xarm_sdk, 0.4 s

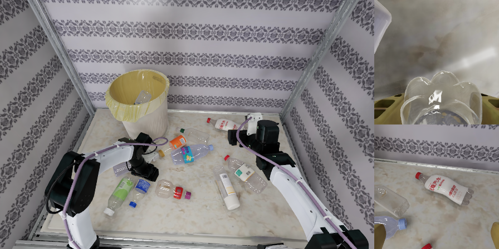R 422 -248 246, 87 12 -48, 14 -99 1, 92. L 311 156 26, -3 -19 -98, -34 -92 19, 54. Camera -65 -26 848, 65 1 -76, 3 -100 1
right.set_servo_cartesian([421.6, -248.4, 245.7, 179.1, -61.2, 8.7])
right.set_gripper_position(845)
left.set_servo_cartesian([310.7, 156.2, 26.4, 168.9, -1.9, -19.9])
left.set_gripper_position(495)

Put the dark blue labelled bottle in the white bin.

right.set_servo_cartesian([421.7, -248.4, 245.9, 179.1, -61.3, 8.7])
right.set_gripper_position(850)
left.set_servo_cartesian([334.0, 164.0, 132.5, 168.8, -9.5, -16.6])
left.set_gripper_position(129)
